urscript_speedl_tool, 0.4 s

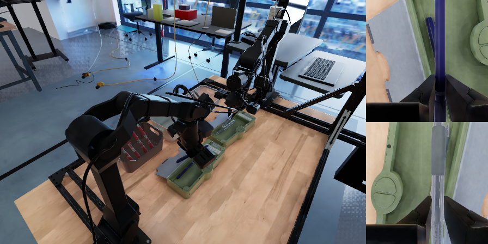R 212 535 688, -19 97 -13, -81 -8 59, 10. L 29 534 467, 9 97 21, 60 12 -79, 8. Camera 629, 0 64 77, 100 0 0

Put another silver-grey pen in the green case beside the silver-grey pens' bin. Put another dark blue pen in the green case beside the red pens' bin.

speedl(in_tool([0.011, -0.024, 0.010, 0.07, 0.05, 0.41]), a=5) # right
rq_move(255) # right
speedl(in_tool([-0.009, 0.033, 0.006, -0.11, 0.09, -0.50]), a=5) # left
rq_move(255) # left
